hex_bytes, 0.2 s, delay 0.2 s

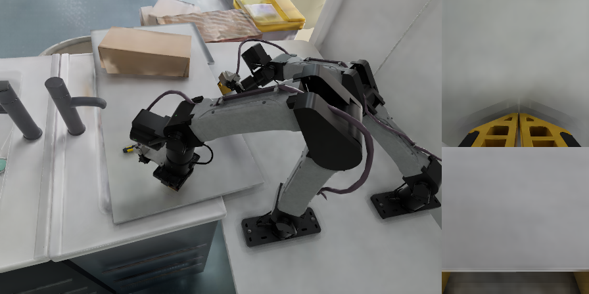R 78 652 654, -77 58 -27, -33 1 94, 94. L -53 607 322, -12 99 4, 47 2 88, 0. Camera 663, 9 81 58, 99 -11 0

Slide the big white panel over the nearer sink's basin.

8687DF83081A82D7FF00080A8006E67DF81D873FFF
